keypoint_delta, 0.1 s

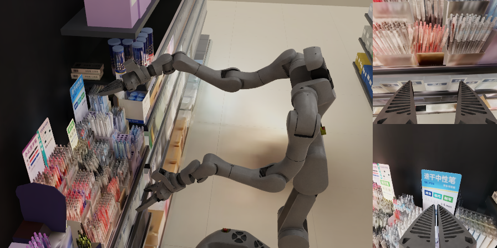R -395 968 1674, -90 32 -28, -31 -4 95, 5. L -204 1361 1367, -75 65 14, 19 1 98, 119. Base. Camera 1385, 0 56 83, 100 0 0

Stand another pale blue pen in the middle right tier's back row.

R505477501494493508498493500 L500500500499500496500500504 B500500500
